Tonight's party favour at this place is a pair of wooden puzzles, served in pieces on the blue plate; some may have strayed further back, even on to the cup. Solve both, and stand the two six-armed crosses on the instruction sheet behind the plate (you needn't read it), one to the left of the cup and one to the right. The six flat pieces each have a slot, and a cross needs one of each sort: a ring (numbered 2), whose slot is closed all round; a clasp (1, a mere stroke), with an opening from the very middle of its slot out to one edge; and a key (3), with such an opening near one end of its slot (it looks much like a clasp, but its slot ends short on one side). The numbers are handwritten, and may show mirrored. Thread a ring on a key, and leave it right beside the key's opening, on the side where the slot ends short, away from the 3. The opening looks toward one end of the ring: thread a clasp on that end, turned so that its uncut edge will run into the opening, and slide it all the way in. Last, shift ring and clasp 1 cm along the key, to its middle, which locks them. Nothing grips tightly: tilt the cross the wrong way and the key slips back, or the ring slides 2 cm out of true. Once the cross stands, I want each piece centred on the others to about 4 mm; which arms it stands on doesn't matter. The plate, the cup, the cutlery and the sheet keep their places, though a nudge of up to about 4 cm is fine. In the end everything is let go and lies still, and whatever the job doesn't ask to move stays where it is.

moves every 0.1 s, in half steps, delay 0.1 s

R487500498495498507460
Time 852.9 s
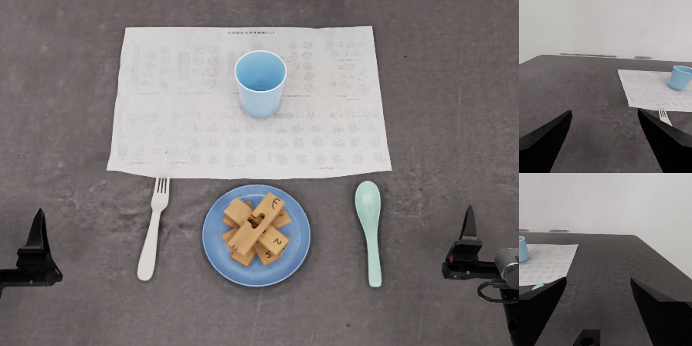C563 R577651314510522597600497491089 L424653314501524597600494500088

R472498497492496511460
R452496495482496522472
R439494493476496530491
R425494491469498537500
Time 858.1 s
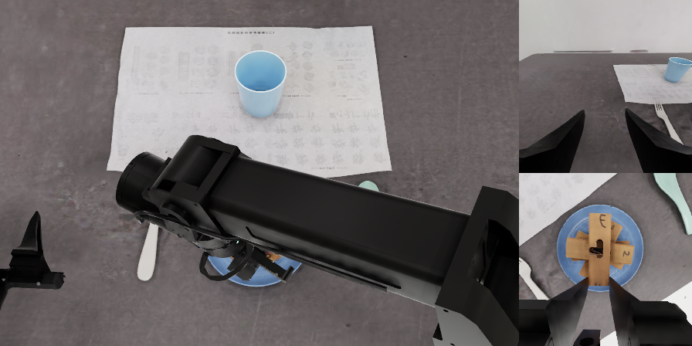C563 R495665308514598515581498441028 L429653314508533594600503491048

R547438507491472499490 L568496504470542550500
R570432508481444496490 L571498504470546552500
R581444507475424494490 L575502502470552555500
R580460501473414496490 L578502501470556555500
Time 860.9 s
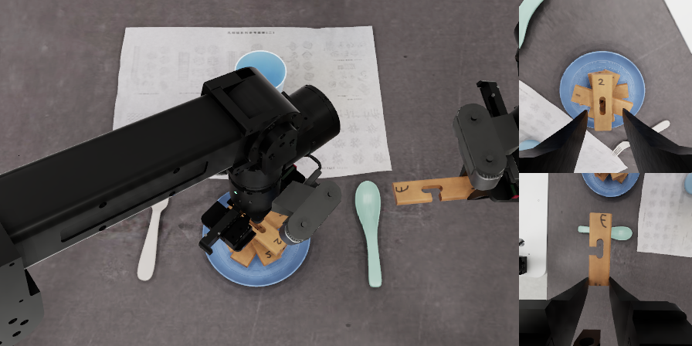C563 R562642318482598498491500600027 L500663316500600500434500425047

R496498499
hold
hold
hold
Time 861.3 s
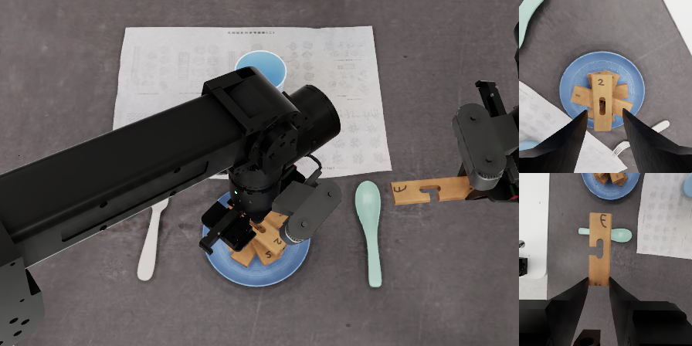C563 R562642318481598498491500600027 L500663316500600500434500425047

hold
L503516502
L507530505
L507532505
L505526503
L502514504
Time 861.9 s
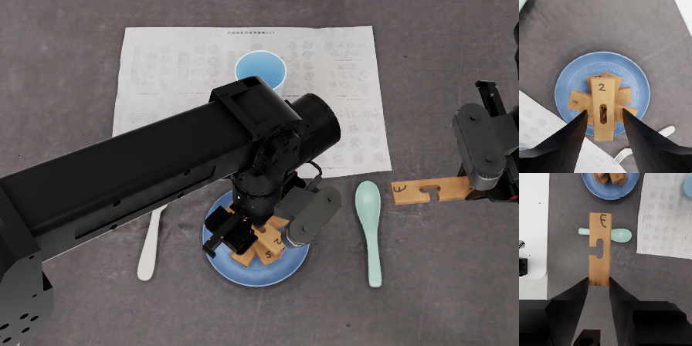C563 R562642318481598498491500600027 L500668317499600500434499425047

L502506504
hold
hold
L502500501501500498460
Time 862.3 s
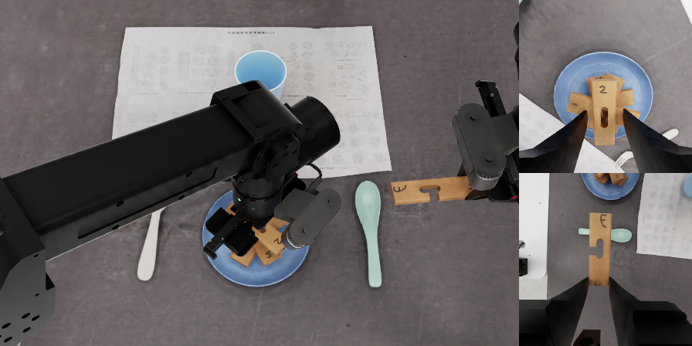C563 R562642318481598498491500600027 L501669317500600500434500425047

L502500501501500498460
L500500500500500500468
L500498500500500500474
L500498500500500500474
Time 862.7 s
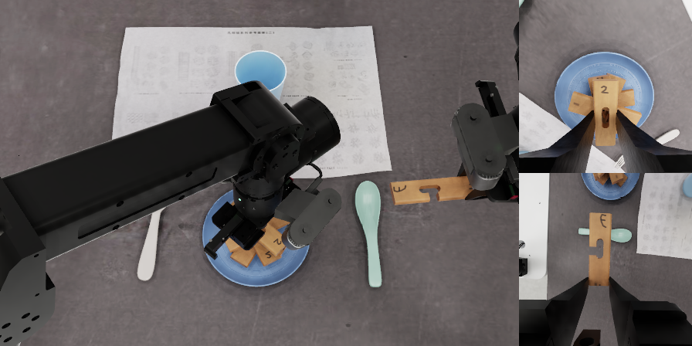C563 R562642318481598498491500600027 L501669317500600500434500425027

L500496500500500500474
L500472500
L500448500
L505420496508504489490
L510404493513510478490
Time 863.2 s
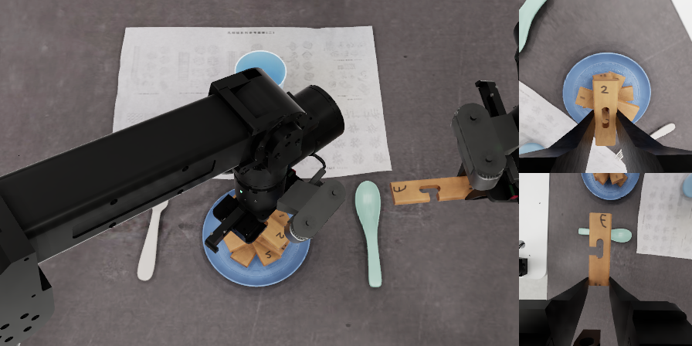C563 R562642318481598498491500600027 L501661317502600502434503425027

L526404491527518455490
L534418490536524442490
L555430492543526437490
L569436493544526435490
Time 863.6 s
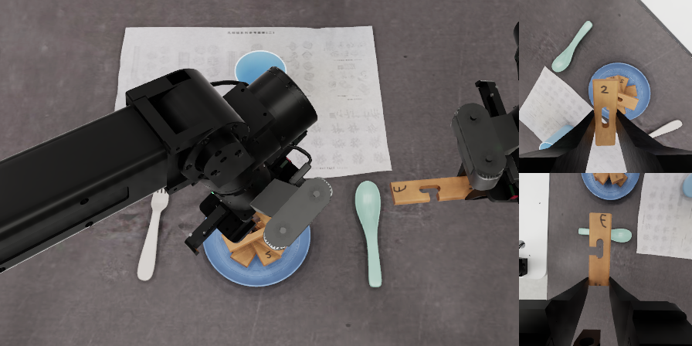C563 R562642318481598498491500600027 L506645314535592519432538438027

L575452492543526440490
L575462492541522443490
L573468498540520447490
L570468501539518449490
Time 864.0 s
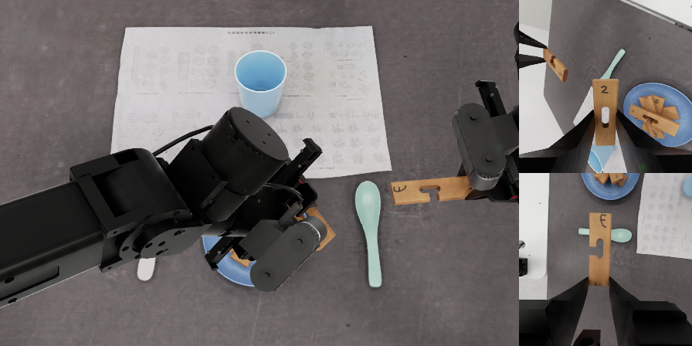C563 R562642318481598498491500600027 L517642311566569530442572461027

L567468506538516451490
L563470508535514451490
L559474510528512461490
L555480512524508470490
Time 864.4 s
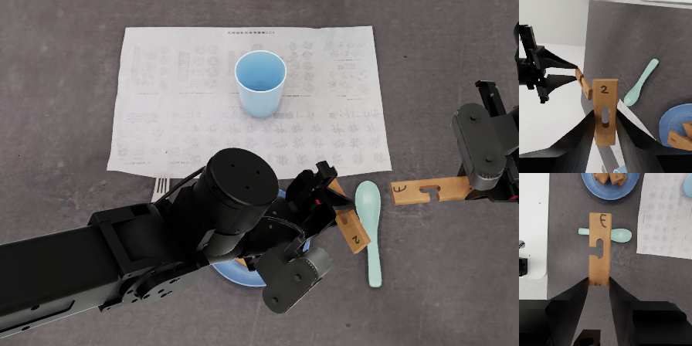C563 R562642318481598498491500600027 L528641311584544533460590481027

L550484513517504480490
L544492517508500489490
L528488513505498493490
L511486508503498495490
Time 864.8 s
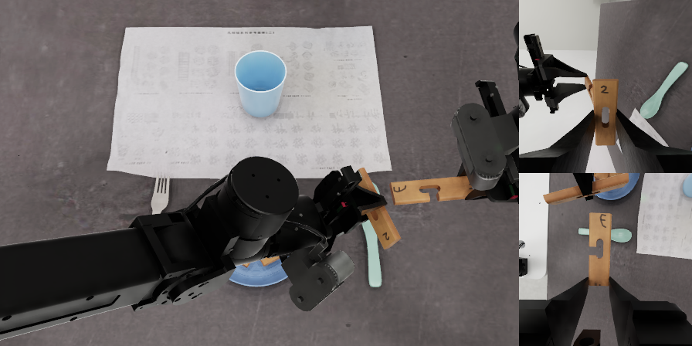C563 R562642318481598498491500600027 L536642312587537532466593487027

L503486507503498495490
L503488507503498495490
L503488507
L501490506
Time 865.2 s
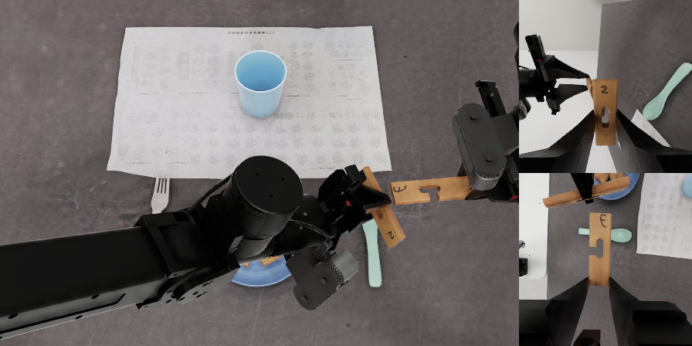C563 R562642318481598498491500600027 L536641313588535532467594487027

L499494504
L499496504
L499498504
hold
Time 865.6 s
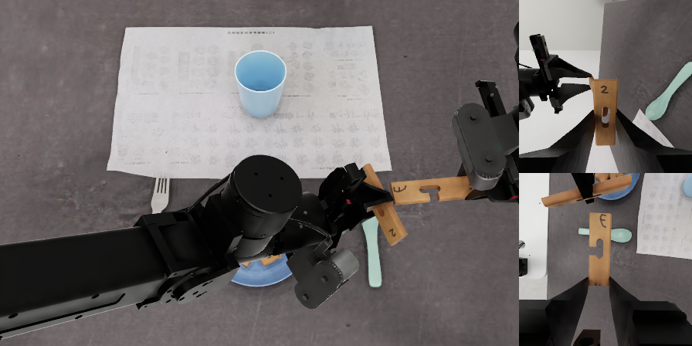C563 R562642318481598498491500600027 L536640313588534533468594488027

hold
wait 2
L513504507498498499490
L523508512496498499490
L522506511
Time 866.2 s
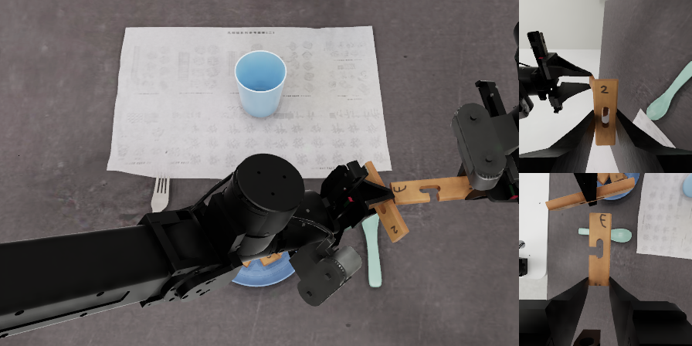C563 R562642318481598498491500600027 L538641315588534534468594487027

L515504503
L507506500
L504506498
L502504497499502494490
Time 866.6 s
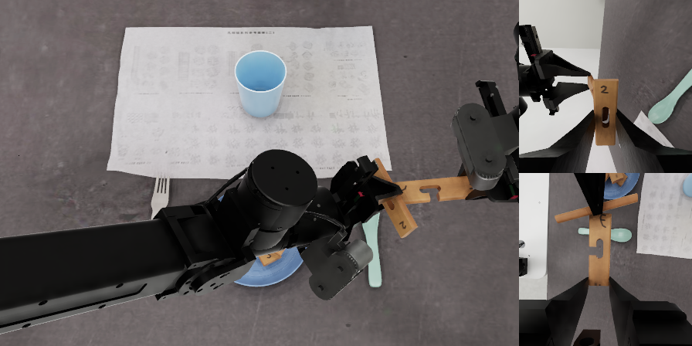C563 R562642318481598498491500600027 L540642316588534534468594486027

L502504497501502491490
L504504498506502477490
L503504500512500467490
L502500504512502462490
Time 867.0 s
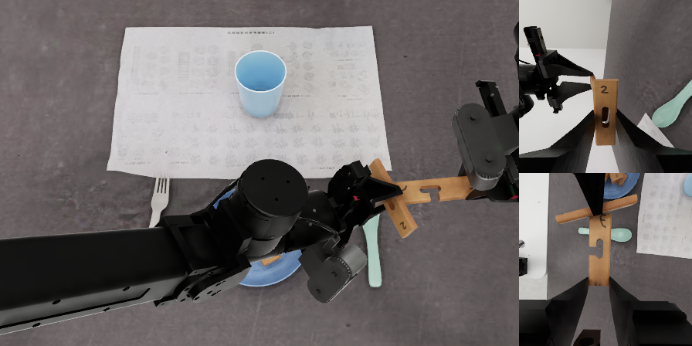C563 R562642318481598498491500600027 L540642316591520535482598492027

L503498507512504462490
L503496507508512471490
L503496507506518482490
L504498505501526491490
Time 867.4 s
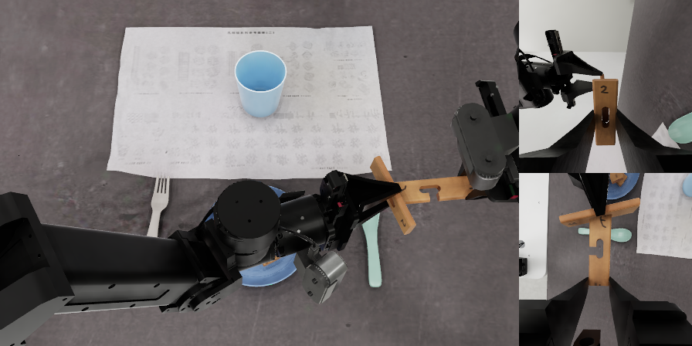C563 R562642318481598498491500600027 L541642317596500529500600499027

L506498502500530497490
L508500499498528499490
R504502498 L511502495497526500490
R504502498 L508502496499516502490
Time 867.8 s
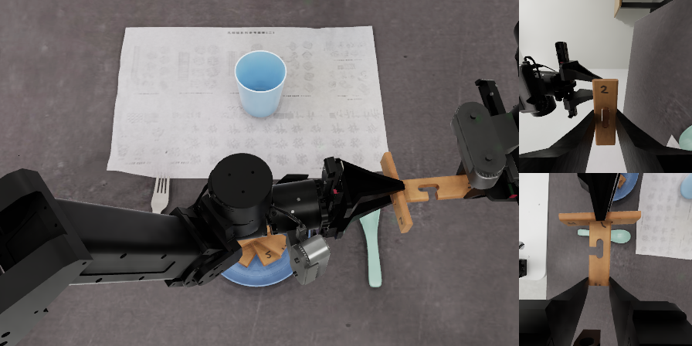C563 R561642319480598499491500600027 L543642317599498512502600499027

R504502498 L502504497499508502490
R503502500 L500504497
hold
hold
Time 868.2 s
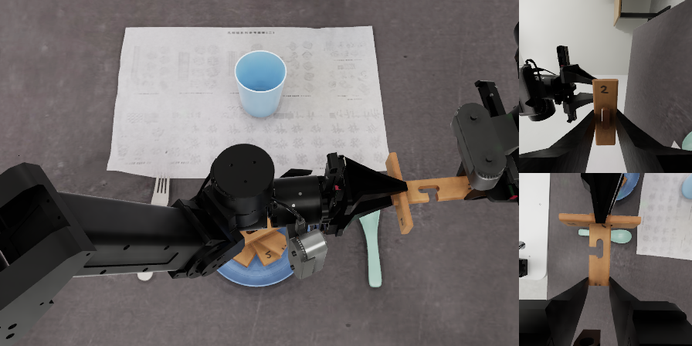C563 R562642318480598498491500600027 L543642317600499509501600499027

hold
hold
hold
hold
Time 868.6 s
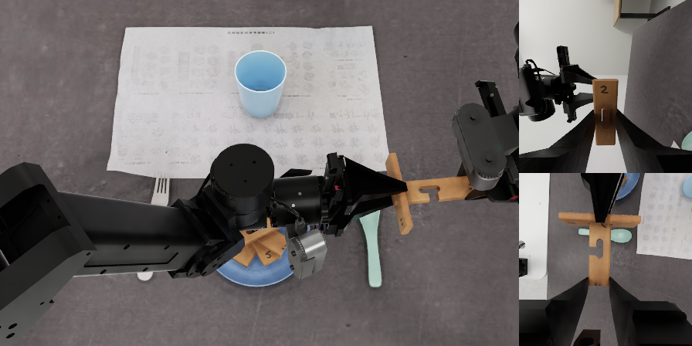C563 R562642318481598498491500600027 L543642317600499508501600499027

L511502498
L522502496497500500490
L534500497
L540500499
L538502502
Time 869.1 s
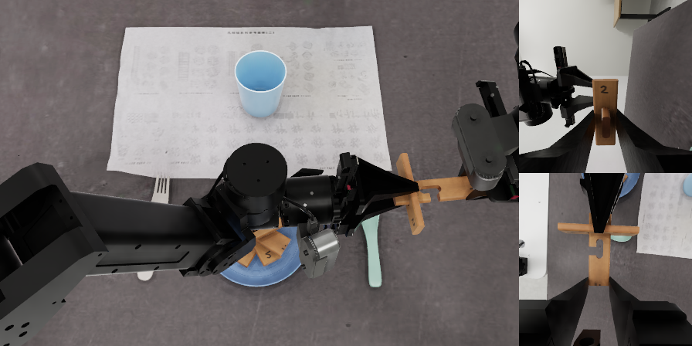C563 R562642318481598498491500600027 L548642317600499508501600498027

L533502502
L524502497494500501490
L517502497490500500490
L511502498500500500490
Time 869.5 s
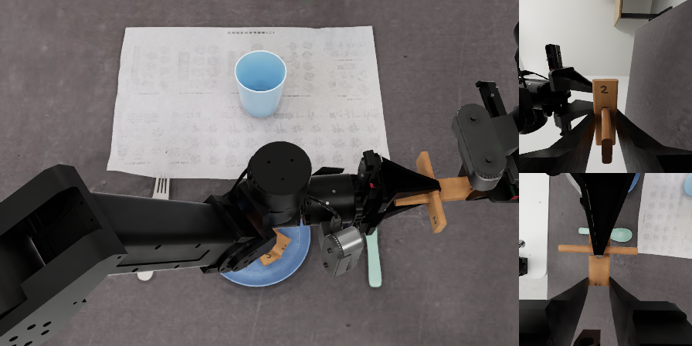C563 R562642318481598498491500600027 L553642318600499508502600496027

L510504500510500503490
L508504499506500502490
L508502499497500500490
L506502499
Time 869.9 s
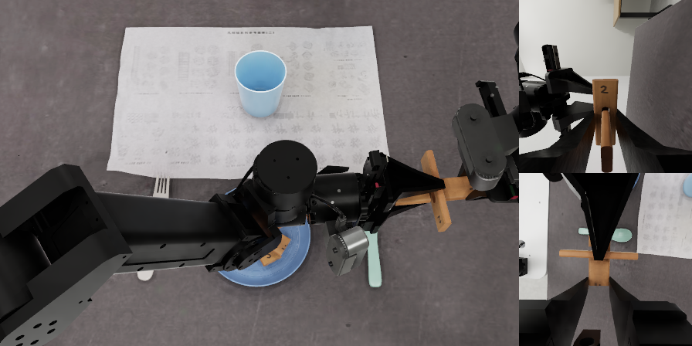C563 R562642318481598498491500600027 L554642318600499508501600499027

L504502498
L502504497
L502504497
L502504497
L501504498
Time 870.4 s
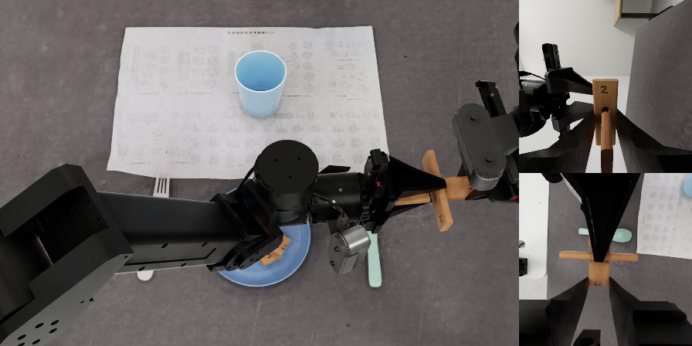C563 R562642318481598498491500600027 L554642318600499508502600498027

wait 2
L501502498499500502520
L501502498500500500520
L500502500500500500515
hold
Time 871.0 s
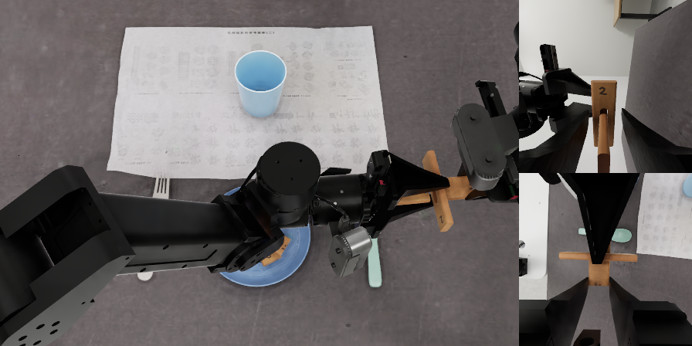C563 R562642318481598498491500600027 L555643317600499508501600497045

hold
hold
hold
hold
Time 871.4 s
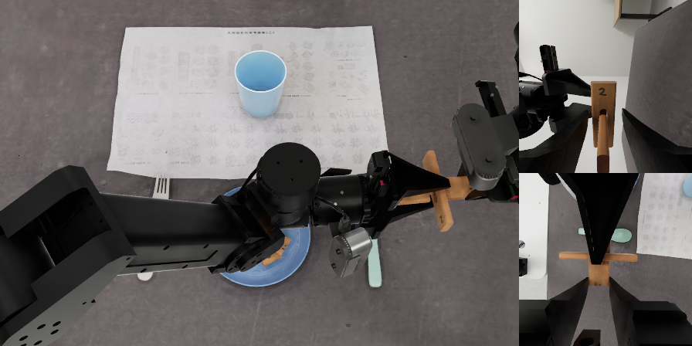C563 R562642318481598498491500600027 L555642317600499508501600498045

hold
L474500499
L446502496
L437498499465496504500
L441494497433492508500
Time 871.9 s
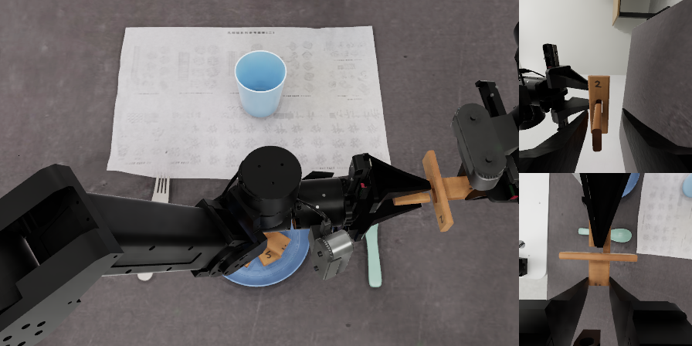C563 R562642318481598498491500600028 L546644318599501510499600491045

L455498495403486512500
L464508499387480513500
R500500497498512499490 L468514500381472516500
R500500497498524496490 L467514501381466516500
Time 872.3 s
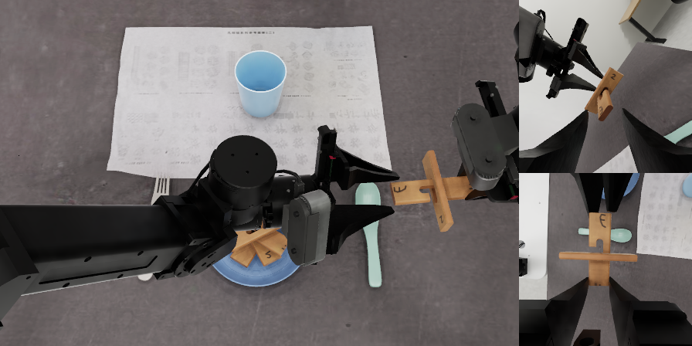C563 R562642318481598498493500600027 L539643317597517516498573432045

R496500495499544494490 L467514501382460514500
R497500493499560492490 L468514500384458511500
R499500494499568492490 L467514501387452510500
R501500496499570492490 L466512500389446511500
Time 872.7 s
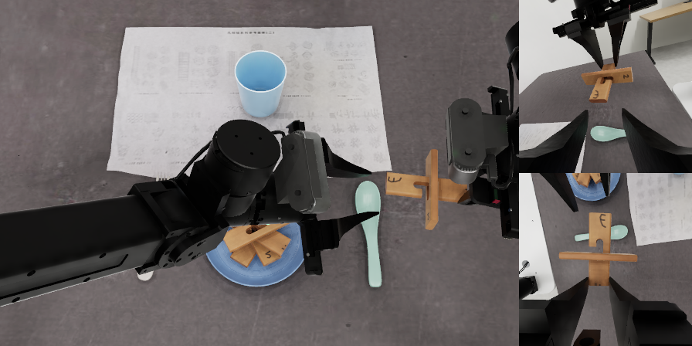C563 R560642316484599502525502597027 L533645318589539521519510402045

R501500496500570493490 L466510500393440509500
R500500497502570494490 L466510500396436512500
R500500497505570496490 L464512502400430512500
R501498498507570497490 L464510502404426510500
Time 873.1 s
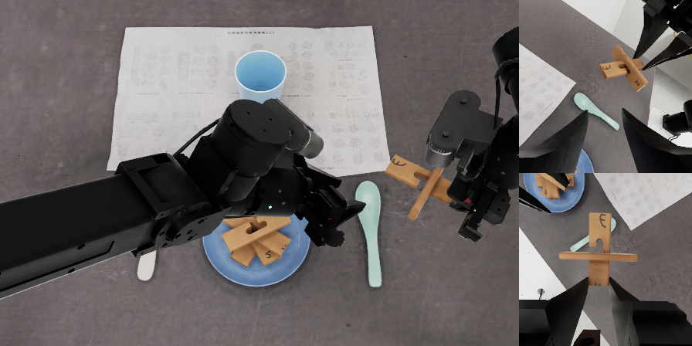C563 R559642315489599508563501577027 L527646318577560521556454431045

R500498500506570499490 L464512502409420511500
R500498500507570500490 L465512504412416513500
R502500501507562500490 L463516503418412515500
R503498502507554500490 L462518502421408517500
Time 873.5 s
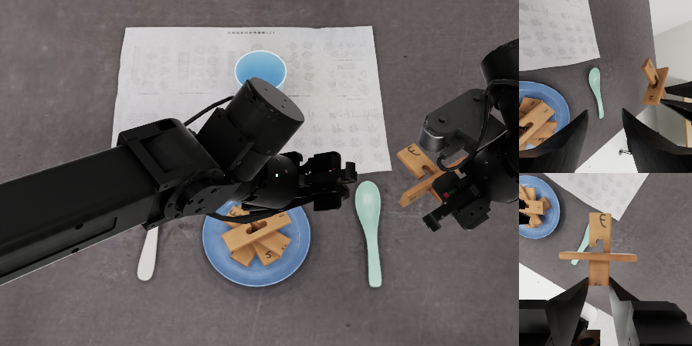C563 R558642313492599514589501545027 L521648318561577518579438500045

R504498505507540500490 L462520502427402519500
R504498505507532500490 L462520502432400520500
R505498506506518499490 L462522502439396523500
R507496507505508496490 L463524500444394524500
